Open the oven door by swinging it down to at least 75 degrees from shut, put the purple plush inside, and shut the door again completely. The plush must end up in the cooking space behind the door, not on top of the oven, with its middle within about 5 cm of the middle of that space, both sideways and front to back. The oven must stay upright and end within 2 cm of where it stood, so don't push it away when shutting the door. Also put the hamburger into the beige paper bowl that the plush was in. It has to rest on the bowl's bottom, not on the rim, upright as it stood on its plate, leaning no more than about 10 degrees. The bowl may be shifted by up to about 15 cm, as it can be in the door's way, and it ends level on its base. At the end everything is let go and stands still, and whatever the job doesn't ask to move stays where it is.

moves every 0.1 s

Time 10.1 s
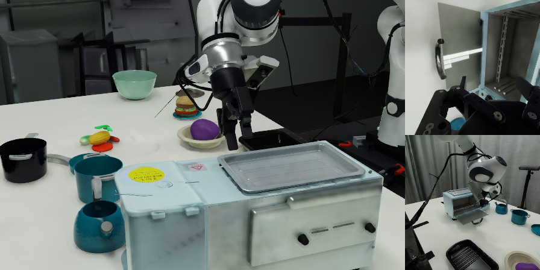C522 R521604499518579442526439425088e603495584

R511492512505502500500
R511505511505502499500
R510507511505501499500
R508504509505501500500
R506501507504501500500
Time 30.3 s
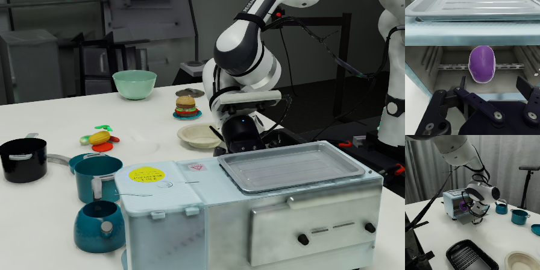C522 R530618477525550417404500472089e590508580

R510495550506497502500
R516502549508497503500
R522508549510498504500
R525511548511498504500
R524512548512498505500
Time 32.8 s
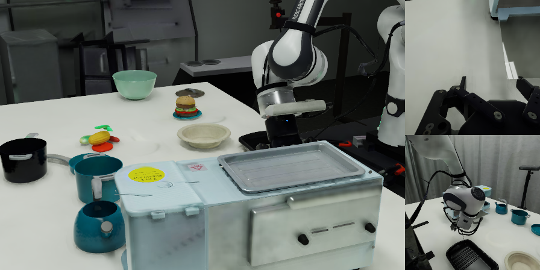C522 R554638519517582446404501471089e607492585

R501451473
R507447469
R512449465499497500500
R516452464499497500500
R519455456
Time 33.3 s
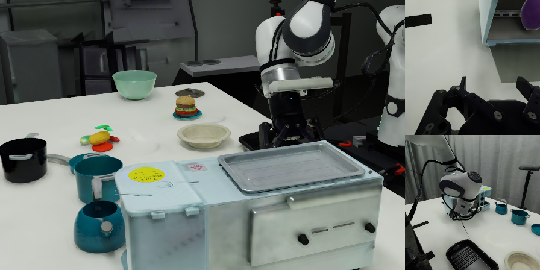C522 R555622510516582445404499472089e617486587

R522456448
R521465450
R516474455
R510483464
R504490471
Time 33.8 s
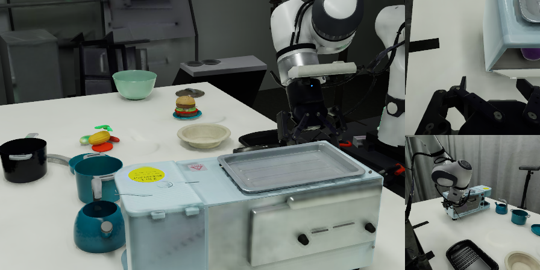C522 R563611496517582445404500470089e624484587

R501494475
R499496477
R498497478
R497498480
R497499480
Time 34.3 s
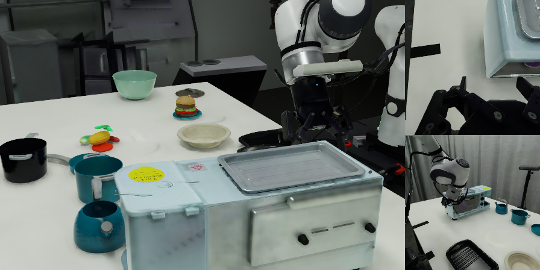C522 R564609492517582445405500470089e624484586

R497500479
R497500478
R496501480
R495502483
R494502485
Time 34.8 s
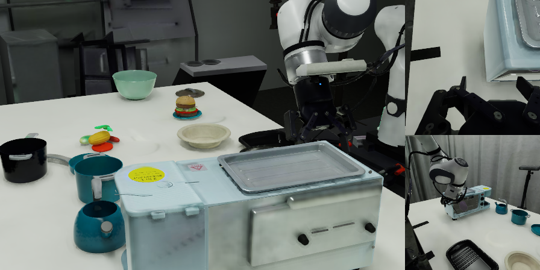C522 R565609489517582445405500470089e624484585

R494503487
R494503487
R494503487
R495503488
R496503491
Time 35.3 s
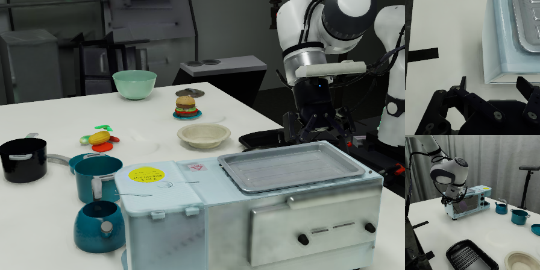C522 R564609487517582445405500470089e623485584

R498502495
R500500496
R501498496
R502497497
R502497497
R503497497
R498498499e499500500
R484499507501500501500e495502500
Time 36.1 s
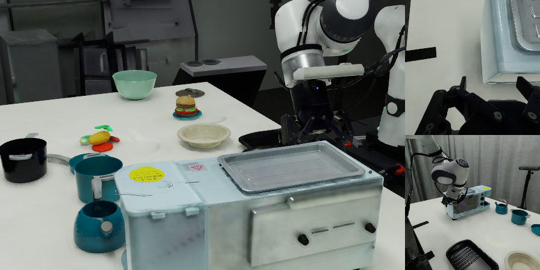C522 R563610487517582446405499470089e621486584

R463502521503502502500e489504502
R438506541506504504500e482506504
R416511565509506505500e475508507
R399516589512507505500e468511511
R427512571509505502500e475509509
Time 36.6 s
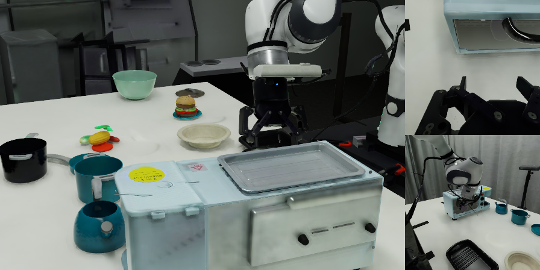C522 R537613504507588454403494475089e615488585

R424514585511506502500e473510512
R419515606515507503500e471512515
R439511585512506502500e478509513
R433512611515507501500e475511517
R431513638519509501500e472514521
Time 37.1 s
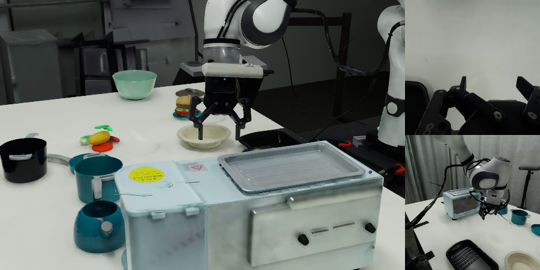C522 R508619540497596471402491482089e604493589

R450509611515507500500e479510517
R451509634518508499500e476513522
R456508654522509499500e475514525
R470505620517507498500e482511520
R476503638519509497500e481513524
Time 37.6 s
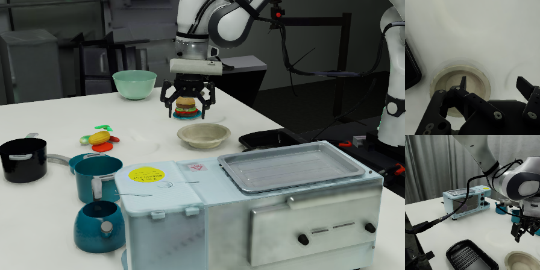C522 R488622592492600497401492490089e596498597

R484499650522509496500e481514526
R492497615517507496500e487510520
R498495623517508496500e487510522
R505492622518508495500e488510522
R510489624519508494500e489510523
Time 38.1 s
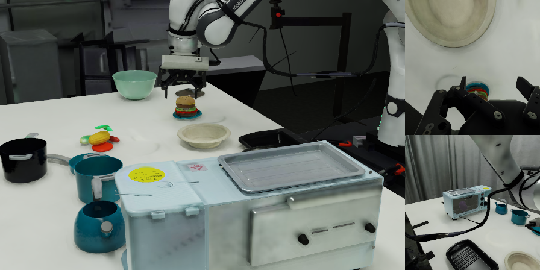C522 R483621639495597524400495497089e590502604

R514489610516508494500e491509522
R514491579511506495500e494506517
R511494544505504496500e498503510
R510496519502503497500
R509497508500502497500
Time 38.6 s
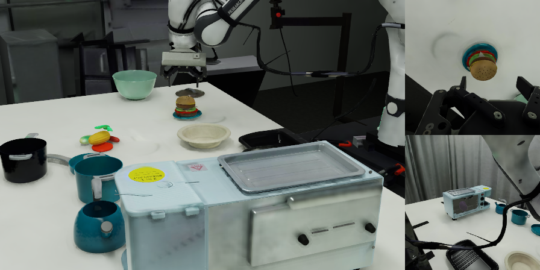C522 R484620662498593536400498501089e587505608

R510497506500502497500
R511497507500502497500
R512496507499502497500
R510496506
R507496505
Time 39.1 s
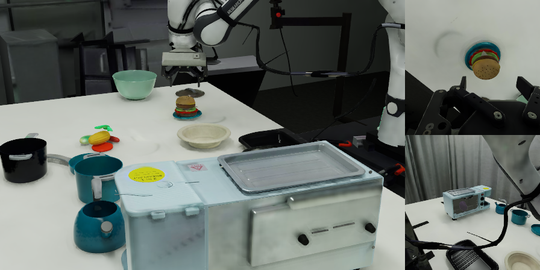C522 R485620663501593536400500503089e587505608

R505497503
R504497501
R503497499
R502498497
R502499497
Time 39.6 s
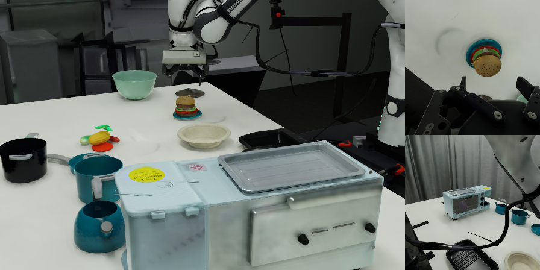C522 R486618664501593536400500504089e587505609

R502501496
R502502497
R502502497
R502502498
R502501499
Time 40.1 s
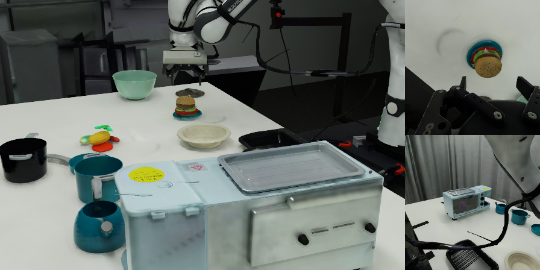C522 R486619664502593536400501503089e588504609

hold
hold
hold
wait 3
R497515504
R496527508
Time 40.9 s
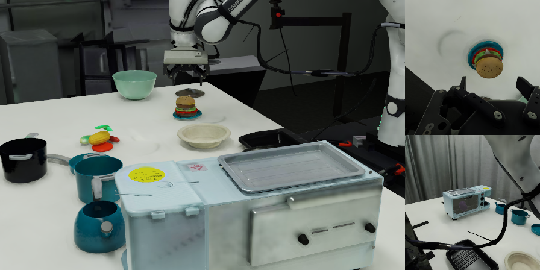C522 R487619664502594535400501503089e588504609

R495536511
R494532511
R493531511
R492527510
R491523510
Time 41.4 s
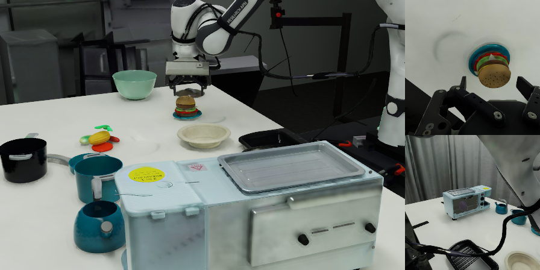C522 R488629666502594534400501503089e585508611

R491521509
R490519509
R489517508
R489516508
R488515508
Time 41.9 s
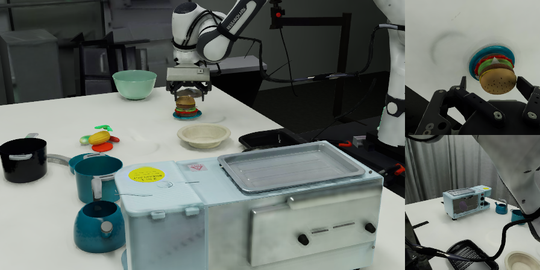C522 R489634668502594534400501503089e583510611

R488515508
R488513508
R488510507
R488508506
R488507505
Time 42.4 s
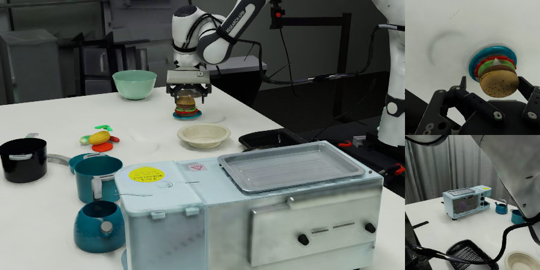C522 R488636669502594534400501503089e582512612

R488506504
R490506504
R493505503
R496503503
R499500502
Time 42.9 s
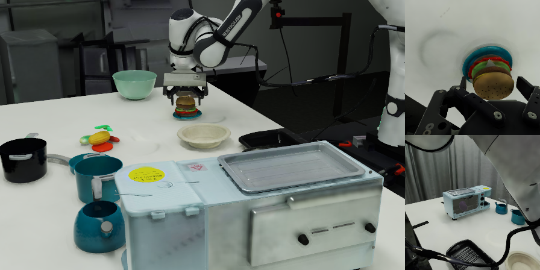C522 R486638670501594535400500503089e580515612

hold
R501497500
R502498499
R502498499
R503498499
R503498499
R503498499
R503498499
R503498499
R503498499
R503498499
R503499499
R503499499
R503499499
R503500499
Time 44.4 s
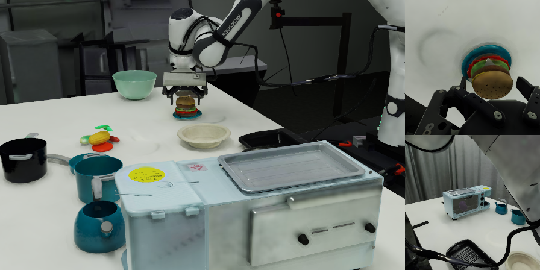C522 R485638670501594535400500503089e580515612

R502500499
hold
hold
hold
R500500500501500500460
